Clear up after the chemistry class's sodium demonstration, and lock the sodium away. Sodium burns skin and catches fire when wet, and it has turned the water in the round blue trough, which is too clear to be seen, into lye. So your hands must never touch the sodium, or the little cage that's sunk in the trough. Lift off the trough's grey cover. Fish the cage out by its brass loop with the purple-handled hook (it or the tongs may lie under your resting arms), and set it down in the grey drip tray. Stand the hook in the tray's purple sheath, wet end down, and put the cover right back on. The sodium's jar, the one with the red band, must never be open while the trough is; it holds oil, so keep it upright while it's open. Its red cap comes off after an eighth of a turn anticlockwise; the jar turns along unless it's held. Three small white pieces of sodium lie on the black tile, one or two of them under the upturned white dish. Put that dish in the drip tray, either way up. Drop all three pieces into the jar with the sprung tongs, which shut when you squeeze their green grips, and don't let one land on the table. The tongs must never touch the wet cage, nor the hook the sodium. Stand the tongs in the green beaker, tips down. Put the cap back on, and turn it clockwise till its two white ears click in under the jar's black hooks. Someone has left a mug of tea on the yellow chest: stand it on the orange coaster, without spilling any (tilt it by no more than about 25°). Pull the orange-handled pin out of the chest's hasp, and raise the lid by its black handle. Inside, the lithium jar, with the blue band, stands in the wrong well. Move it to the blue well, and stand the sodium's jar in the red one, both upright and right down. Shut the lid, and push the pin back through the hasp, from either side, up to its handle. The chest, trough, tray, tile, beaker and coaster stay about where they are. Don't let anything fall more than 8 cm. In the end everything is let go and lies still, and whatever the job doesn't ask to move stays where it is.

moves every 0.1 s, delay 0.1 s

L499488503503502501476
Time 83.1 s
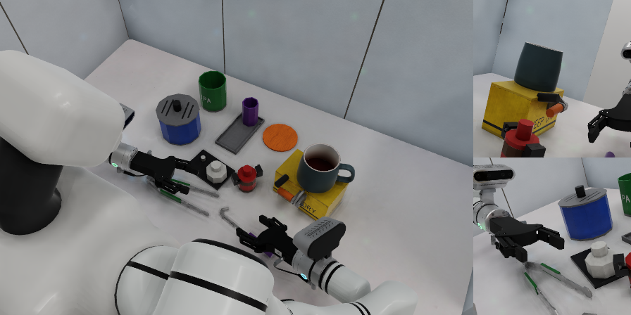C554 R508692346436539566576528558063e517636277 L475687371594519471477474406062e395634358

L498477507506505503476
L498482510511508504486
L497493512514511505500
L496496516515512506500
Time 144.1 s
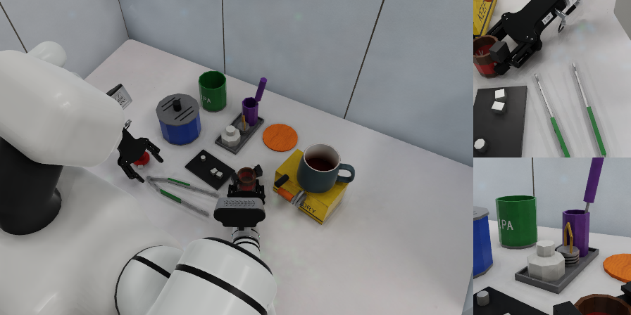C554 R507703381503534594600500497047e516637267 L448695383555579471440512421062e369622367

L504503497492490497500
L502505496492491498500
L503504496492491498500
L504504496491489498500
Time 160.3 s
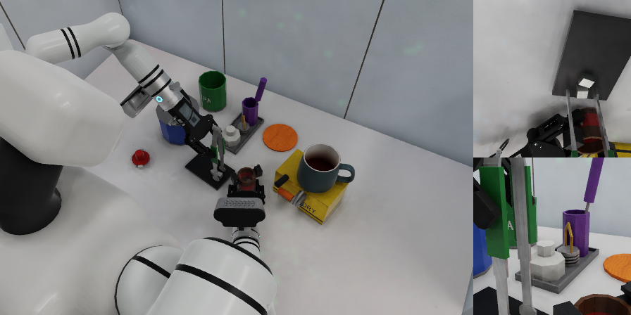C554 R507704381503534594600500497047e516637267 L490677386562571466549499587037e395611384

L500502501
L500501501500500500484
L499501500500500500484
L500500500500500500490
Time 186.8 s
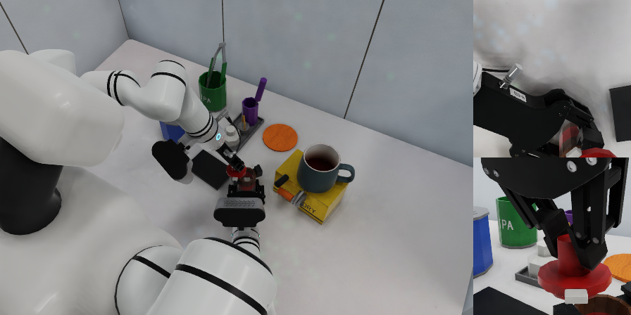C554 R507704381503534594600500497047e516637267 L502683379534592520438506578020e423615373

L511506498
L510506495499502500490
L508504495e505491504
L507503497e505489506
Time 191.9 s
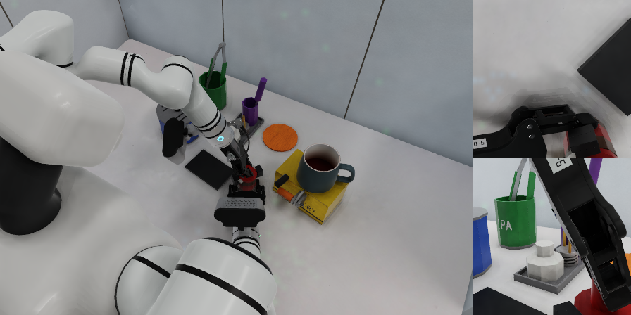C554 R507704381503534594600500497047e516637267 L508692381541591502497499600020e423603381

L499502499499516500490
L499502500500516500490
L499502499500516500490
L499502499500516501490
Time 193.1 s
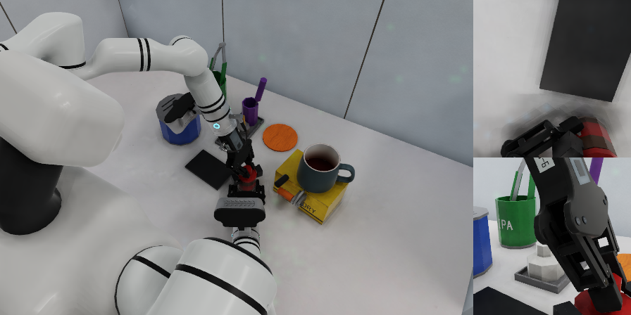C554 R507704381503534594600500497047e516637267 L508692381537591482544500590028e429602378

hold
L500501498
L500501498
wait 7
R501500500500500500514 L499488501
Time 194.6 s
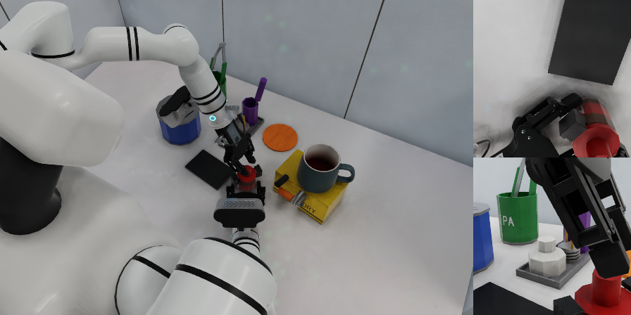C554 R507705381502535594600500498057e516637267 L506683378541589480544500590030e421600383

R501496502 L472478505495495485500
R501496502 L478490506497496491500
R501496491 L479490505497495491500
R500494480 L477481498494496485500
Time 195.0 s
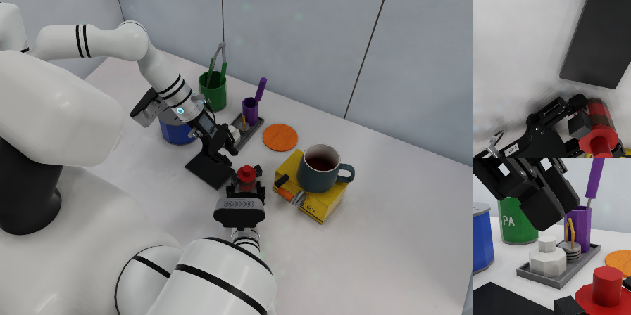C554 R506704380502535594600500498057e516636266 L498676378557579477540498592027e399604387

R501497484 L479491502496496492500
R502492482e507495483 L479491503496495492500
R500485476e508492474 L478479498495496485500
R504491482 L479492501495496492500
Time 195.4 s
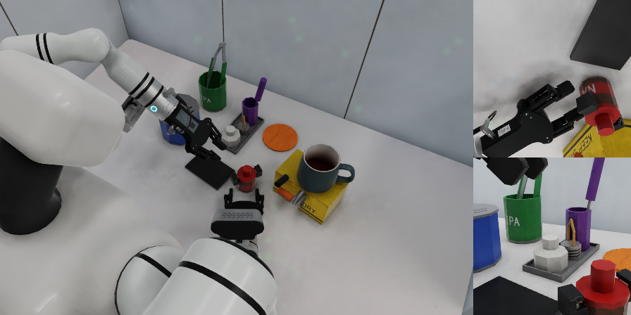C554 R505702372502534594600500498057e517635259 L490668377571566475536497593027e382609383

R504492479498501500471 L482494500496496493500
R500485473498499501471 L482485498496496489500
R504488470497500501483 L478490498494496491500
R511484475495500500500 L480489498494497490500
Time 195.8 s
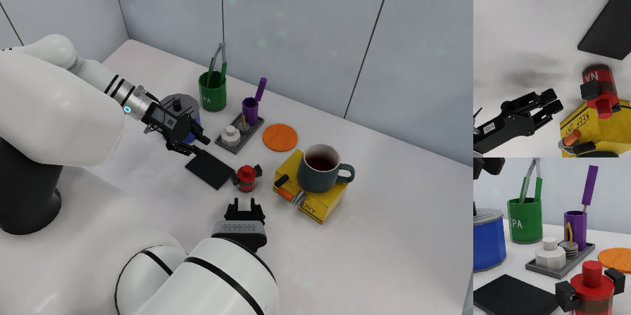C554 R505698363501537593600500499030e519631248 L483663377581553475531497595027e368614374

R516475480495500502500 L480487497495496489500
R515480485496500502500 L483491496495496492500
R516482490495499501500 L492497497497498497500
R520474495496499501500
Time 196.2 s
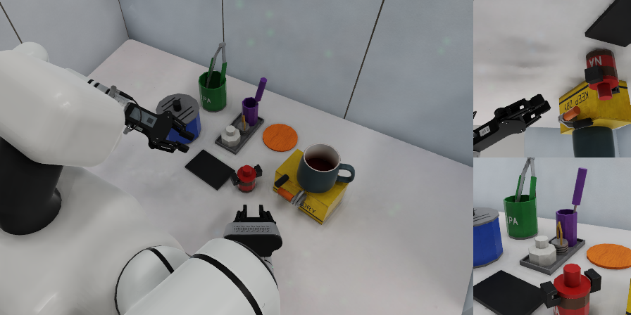C554 R511690356499544590600502500029e519624236 L476658376588541476526499596027e360618365

R519474496497500502500
R516478495495499502500
R518474497495499501500
R518473498496499500500
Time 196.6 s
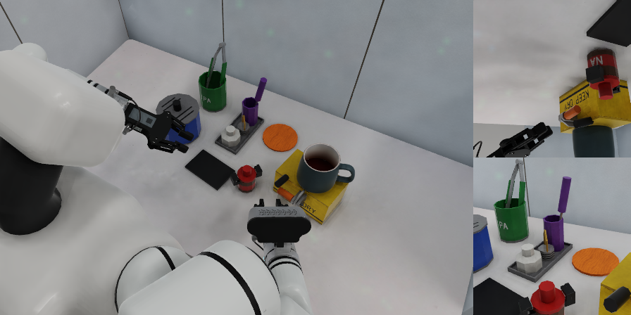C554 R520679354497550587600504501029e513623231 L476658376588541476526499597027e360618364

R518473498496498500500
R521471498496498500500
R521471499496498500500
R521471500495498500500
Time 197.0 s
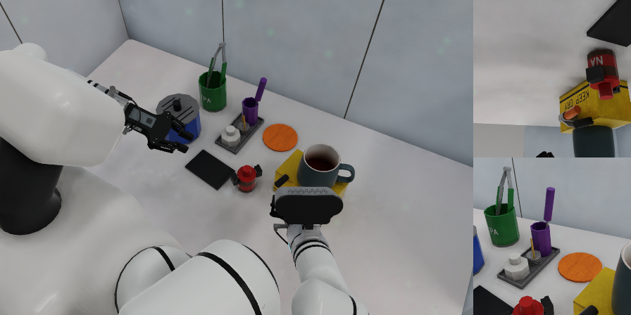C554 R528669352495556583600506502029e519621232 L476658376588541476526499597027e360618364

R520473501495497499500
R516477502497497499500e527487509
R513481502498498500500e519491508
R507492508497499501500
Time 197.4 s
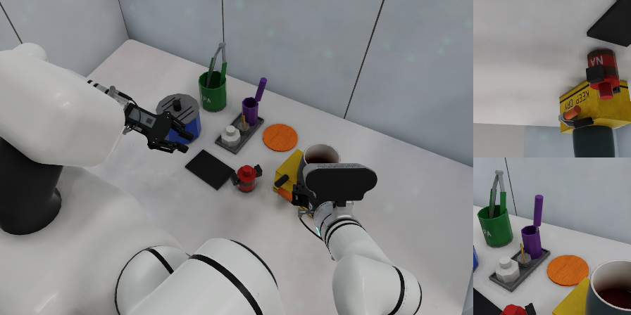C554 R536659352493561579600507504029e531615235 L476658376588541476526499597027e360618364

R503500512497499500500
R502502513
R502501511499499500500
R501500509
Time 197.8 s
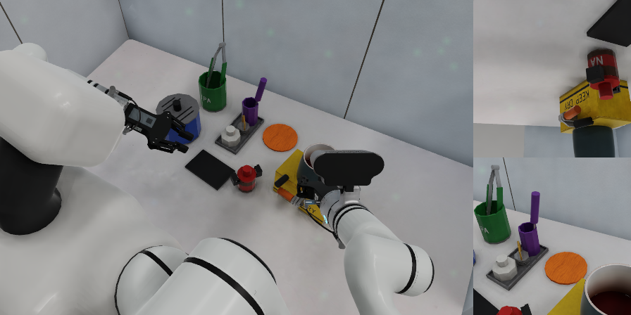C554 R538660355491565576600508504029e536615240 L476658376588541476526499597027e360618364

R501499509499499500500
R501500507
R501499508
R501501507499499500500
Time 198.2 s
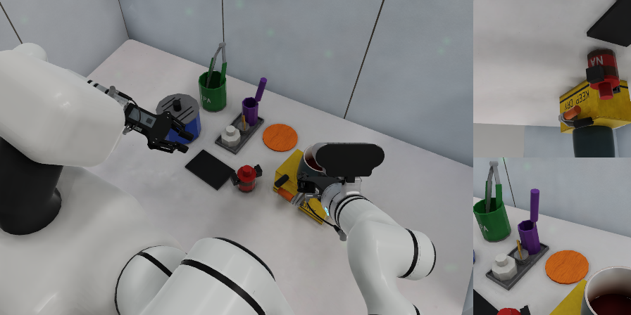C554 R538661357490566574599509505029e539615244 L476658376588541476526499597027e360618364

R500499506
R500497505
R500498503
R499498502
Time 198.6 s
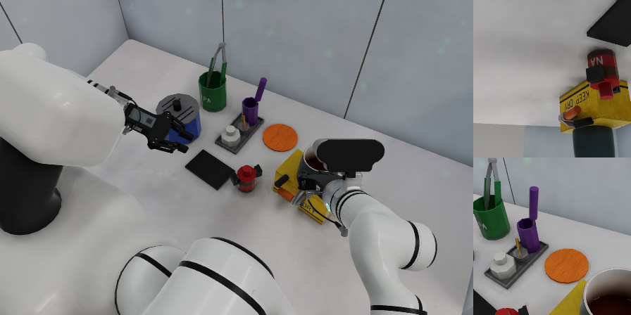C554 R539661359490567573599509505029e540615247 L476658376588541476526499597027e360618364

R499497502
R499497502
R499498502
R499498502
R499497502
R500497502
R500497502
R500497502
R500498502
R500498502
R498496517
R496495532
R496493528
R496502521
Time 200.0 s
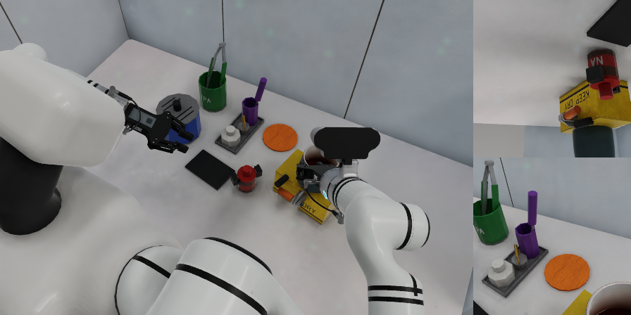C554 R538661365490568573599509505029e542616252 L476658376588541476526499597027e360618364

R497511518
R496507516
R498505512
R499507509
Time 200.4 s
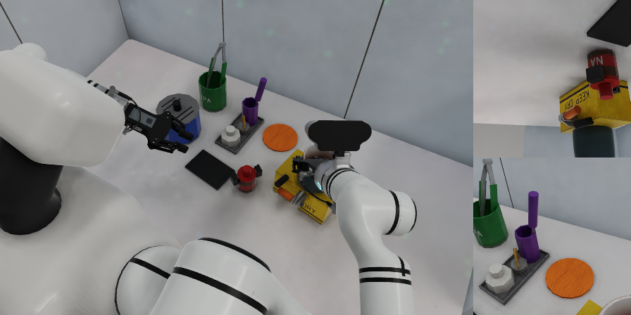C554 R537665371490568573599509505029e542619258 L476658376588541476526499597027e360618364

R498505506e493508503
R498499505502500499471e495506501
R499497503502500499471
R500497502501500500485
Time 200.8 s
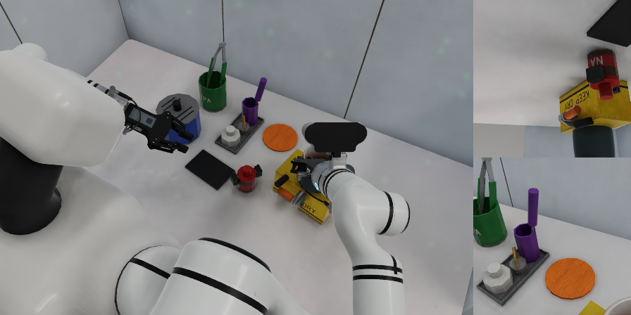C554 R537667372490567573599509506012e540621259 L476658376588541476526499597027e360618364

R500497503501500500494
R500497503501500500494
R500497503501500500494
R500487502
R500477502
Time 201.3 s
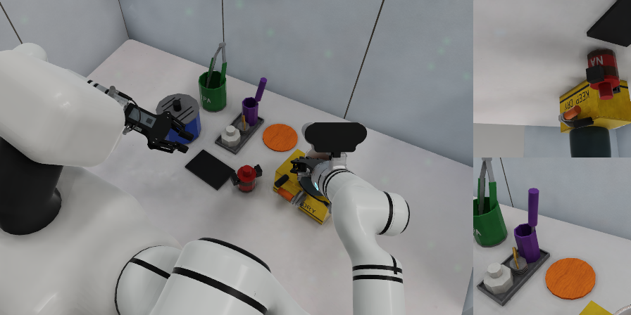C554 R537667372490568573599509505007e540620259 L476658376588541476526499597027e360618364

R501480505
R500489506503500499494
R500494504
R500494504
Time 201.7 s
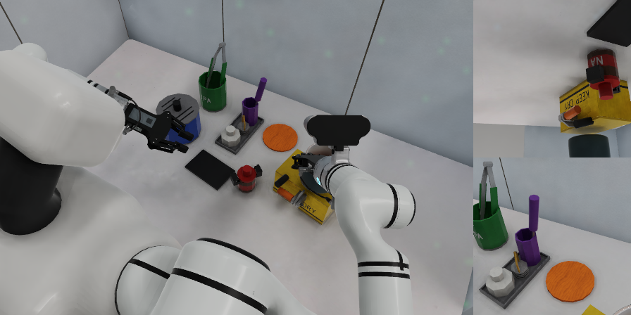C554 R537663371490568572599509505007e542619259 L476658376588541476526499597027e360618364

R499494504
R500494504
R500494505
R500494505
R500494505
R500494505
R500494505
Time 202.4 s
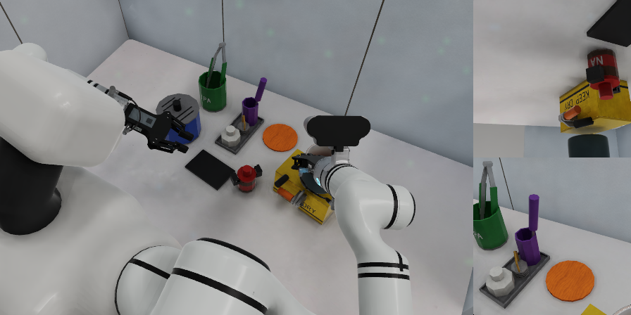C554 R537663371490568573599509505007e542619259 L476658376588541476526499597027e360618364

R500496503
R500497502
R500498501
R500498501
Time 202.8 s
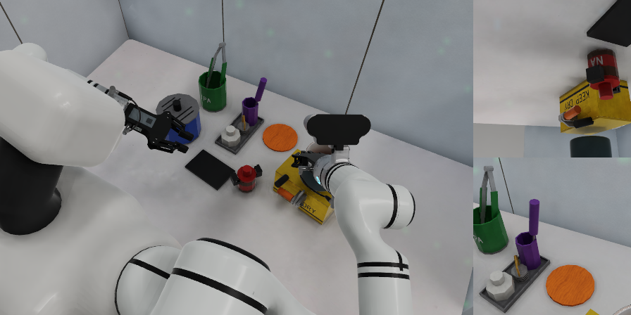C554 R537662372490567574599509505007e542619260 L476658376588541476526499597027e360618364

R500498501
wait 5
R496500515
R491500529
R489499523
R490499523
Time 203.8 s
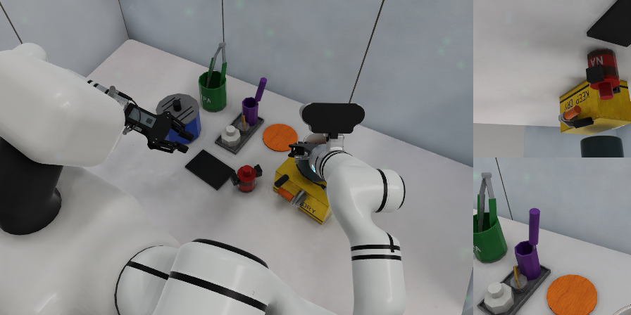C554 R535662379490566574599509505007e542620266 L476658376588541476526499597027e360618364

R491502528
R489500525
R488500526
R489502531
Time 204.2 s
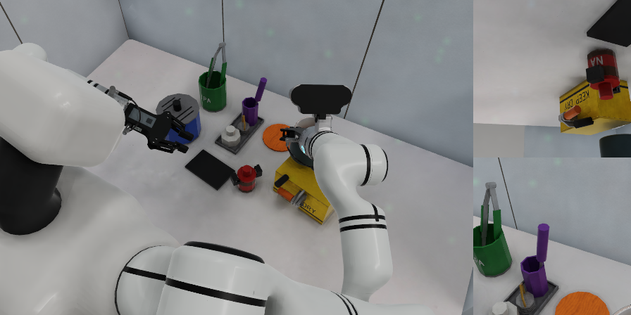C554 R532662389491567574599509505007e542620276 L476658376588541476526499597027e360618364

R488499526
R488502526
R490508530
R489505524e488502524
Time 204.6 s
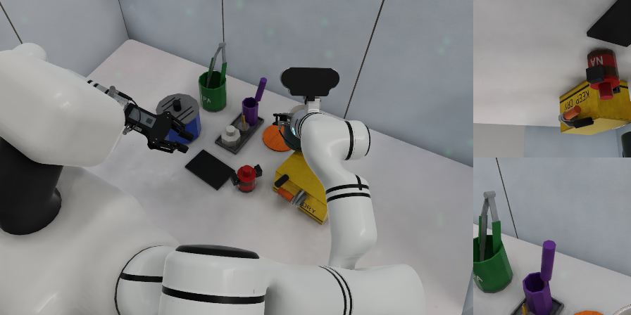C554 R529663401491567574600509504007e539620287 L476658376588541476526499597027e360618364

R489510522e485504520
R490521524
R491518518
R490517518
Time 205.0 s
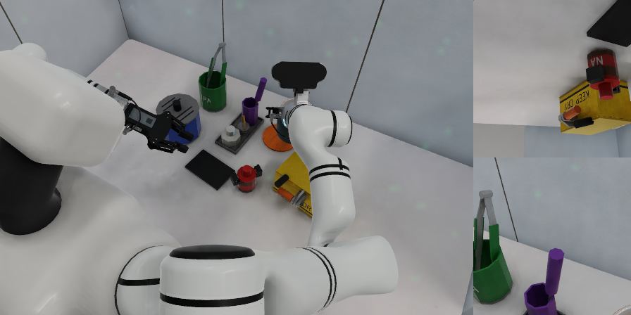C554 R526669410491567574600509504007e534621296 L476658376588541476526499597027e360618364

R492523519
R490521514
R491517512
R494517511
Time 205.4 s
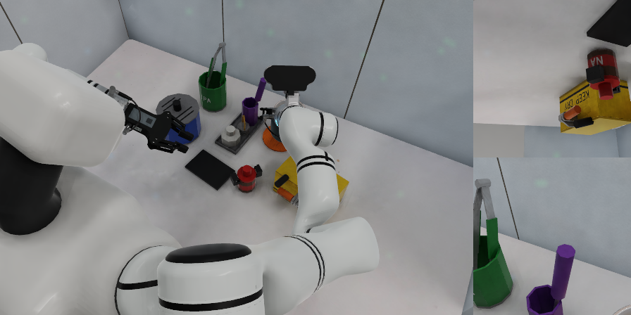C554 R524677417491567574600509505007e530621302 L476658376588541476526499597027e360618364

R494516508
R493512507
R496507504
R497506502
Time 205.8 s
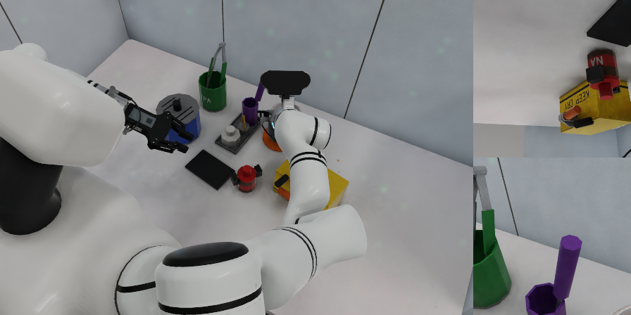C554 R522683420491567574600509505007e527621305 L476658376588541476526499597027e360618364

R498507501
R498508500
R498507500e503496502
R498506500e504496502
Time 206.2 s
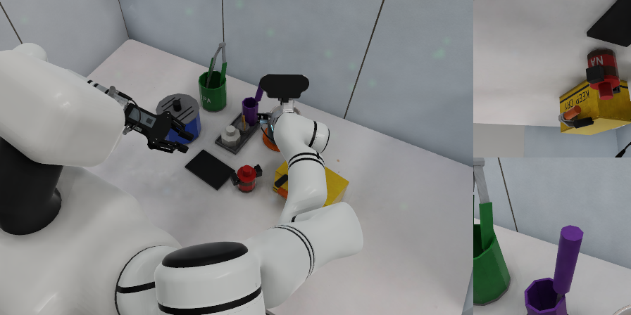C554 R522686420490567574599509505007e526621306 L476658376588541476526499597027e360618364

R502504500
R503505501
R500504500
R498502500
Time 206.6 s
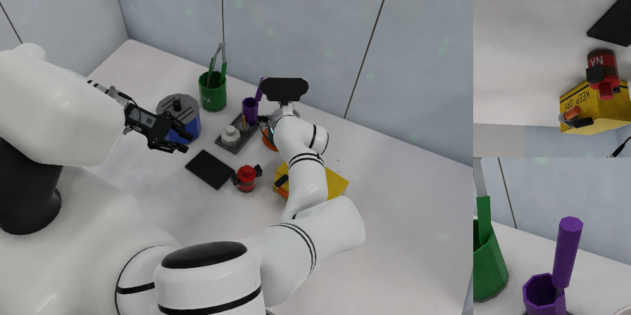C554 R522688420491567574600508505007e526620307 L476658376588541476526499597027e360618364

R498500500
R499501500500499500520
R499501500500499500520
R499501499499500500515
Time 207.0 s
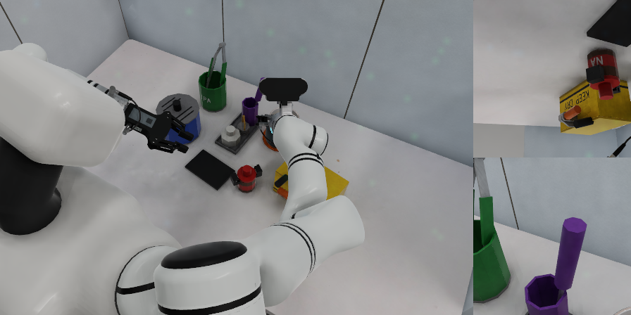C554 R522687421490566574599508506017e526620307 L476658376588541476526499597027e360618364

R499504497
R499504497
R500504496
R500504496
